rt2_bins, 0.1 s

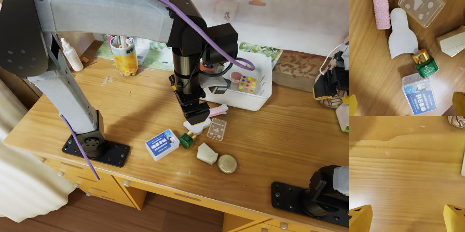R 256 -320 151, 21 2 -98, 8 -100 0, 64. L 136 60 136, 3 -9 -100, -84 -54 2, 89. Camera -198 20 560, 56 13 -82, 25 -97 1

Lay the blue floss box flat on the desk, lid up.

0 128 128 128 128 128 128 76 118 134 128 131 131 137 9
